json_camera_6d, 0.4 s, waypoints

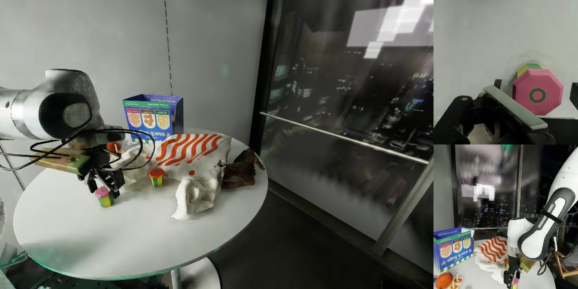R -343 151 547, -4 90 43, -97 -14 21, 78. Camera 426, 3 -90 -44
{"arm": {"position": [-0.343, 0.151, 0.547], "rotation": [-0.250, 0.408, -0.878, -0.967, -0.141, 0.210], "gripper": 0.078}}

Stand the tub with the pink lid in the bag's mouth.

{"arm": {"position": [-0.342, 0.153, 0.546], "rotation": [-0.246, 0.416, -0.876, -0.969, -0.133, 0.209], "gripper": 0.077}}
